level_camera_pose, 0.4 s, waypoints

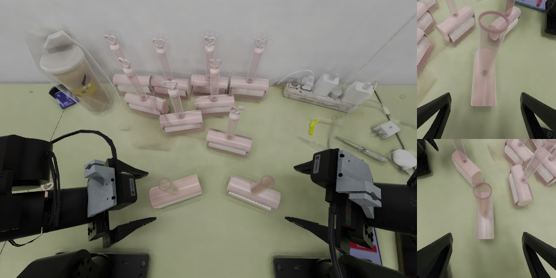R 154 309 41, -66 71 24, 35 1 94, 89. L -129 353 43, 73 65 22, 32 -3 -95, 89. Camera 451, -1 90 43, 100 1 0
R538577260434571524535501594089 L468588261573565522532497405089

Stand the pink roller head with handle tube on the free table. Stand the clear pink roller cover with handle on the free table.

R539576260437574523535500594090 L465580259565574519534495406090
